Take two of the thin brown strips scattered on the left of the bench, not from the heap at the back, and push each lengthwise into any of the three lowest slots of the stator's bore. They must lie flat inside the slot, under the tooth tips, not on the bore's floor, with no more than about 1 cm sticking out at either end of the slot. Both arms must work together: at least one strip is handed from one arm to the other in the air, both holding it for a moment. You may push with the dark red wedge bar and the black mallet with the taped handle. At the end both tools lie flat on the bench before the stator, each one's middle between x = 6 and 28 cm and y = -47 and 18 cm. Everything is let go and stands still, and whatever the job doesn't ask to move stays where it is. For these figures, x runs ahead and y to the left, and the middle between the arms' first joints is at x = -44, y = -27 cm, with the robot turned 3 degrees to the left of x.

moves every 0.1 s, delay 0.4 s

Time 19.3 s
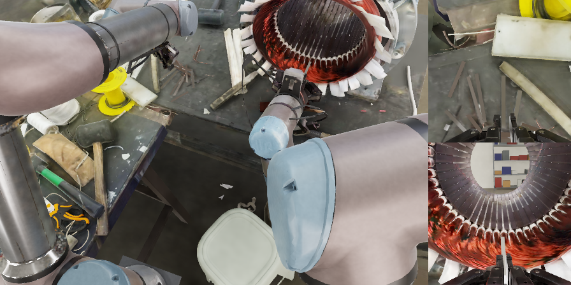C560 R535670390538542583590502457005 L433681426500600500421500561014

L499503500
L499503500
L499502500
L499502500
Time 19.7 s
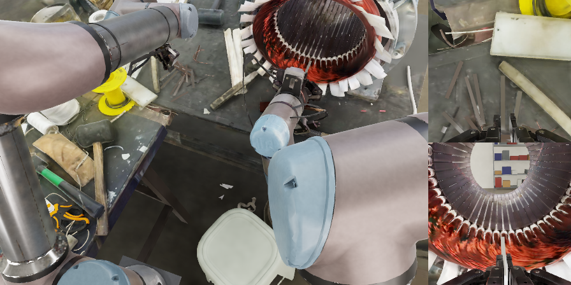C560 R535670391538542583590502457005 L433682426500600500421500561014

hold
hold
hold
hold
R501501500 L500503499
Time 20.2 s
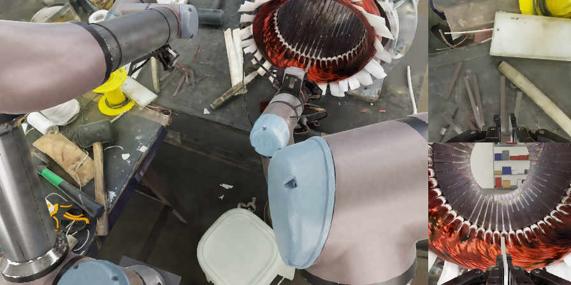C560 R535670391538542583590502457005 L433682426500600500421500561014

R502501501 L500506498
R503501502 L500512497
R505501504499500501495 L500518495
R505501505 L500519496
R505501506 L500520496
R505500506 L501517497
R504500506499500501495 L501514498
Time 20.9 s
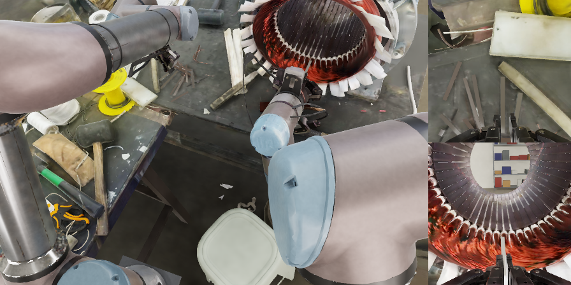C560 R536670391538542583590502457005 L432684425500600500421500561014

R504500506 L501510499
R504500506498500501495 L501507499
R504500507 L501504500
R504500507 L501503500
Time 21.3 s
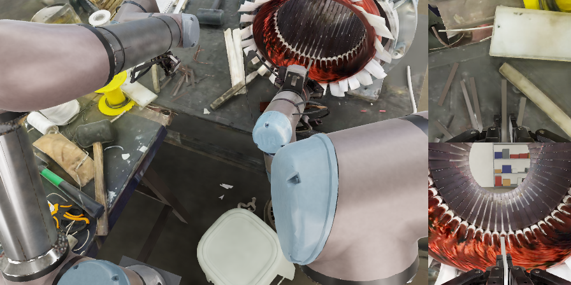C560 R537670393538543582591502458005 L432689425500600500421500561014

R503499506
R503498505499500501495
R502498504
R501498502
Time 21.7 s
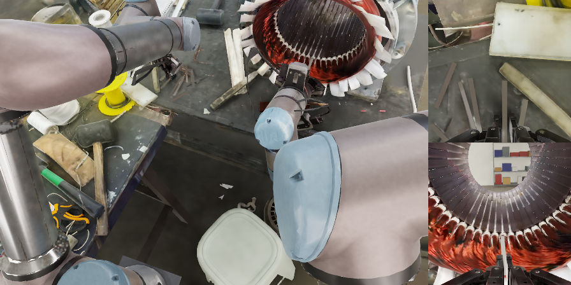C560 R538671394537544582591502458005 L432690425500600500421500561014

R501498501
R501498501
R501498500
R500498500
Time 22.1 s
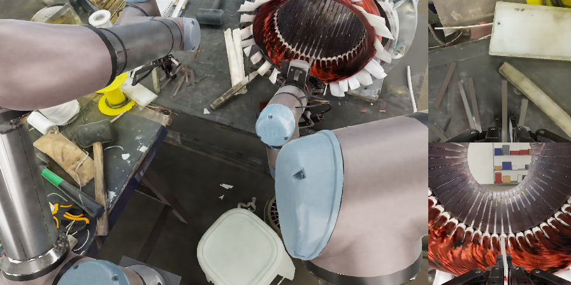C560 R538671395537545581591502458005 L432690425500600500421500561014

R500498500
R500498500
R500498500
R500498500
R500498500
R500498500
R500498500
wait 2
R502499504
R504500507
R506500512
R508500515
R508502516
